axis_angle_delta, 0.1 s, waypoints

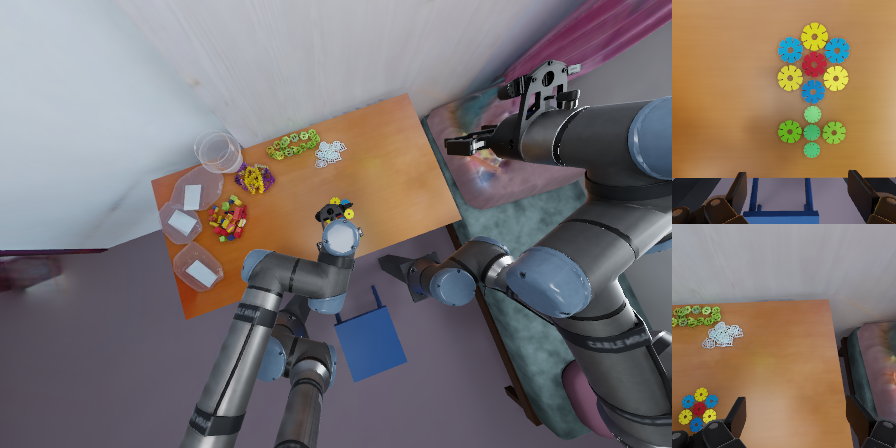R 378 -368 432, 50 0 -87, -3 -100 -1, 88. L 261 -26 161, 0 0 -100, 0 -100 0, 88. Camera 249 -14 890, 9 -3 -100, -35 -94 -1

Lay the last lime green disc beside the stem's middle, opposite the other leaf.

right position: 0.0 0.0 0.1; rotation: -0.06 -0.72 -0.69 0.3
left position: -0.2 0.1 1.1; rotation: -0.66 -0.42 -0.63 0.3
